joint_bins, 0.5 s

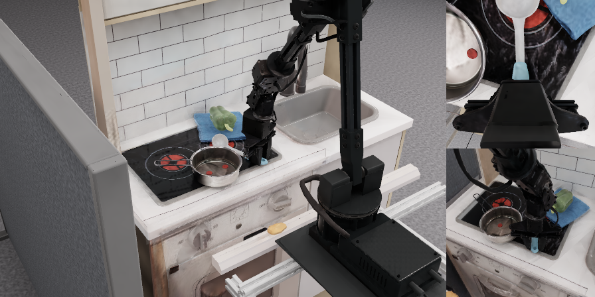R joints -3 11 42 8 35 -31, 251 -12 17, 3 0 -100, 37 -93 1, 18. Camera -462 528 651, 69 -44 -57, -54 -84 0

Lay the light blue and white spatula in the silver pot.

129 113 119 122 153 135 0
